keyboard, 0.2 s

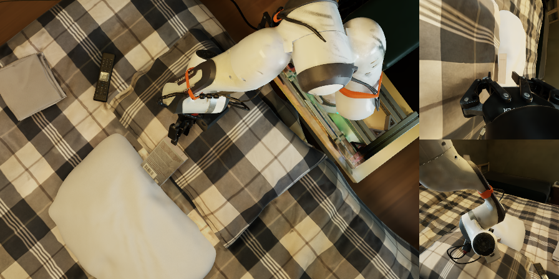R -89 1431 116, -25 74 -62, -54 -64 -55, 63. Camera 1593, 1 100 8, 100 -1 0

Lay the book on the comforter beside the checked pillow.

> x1
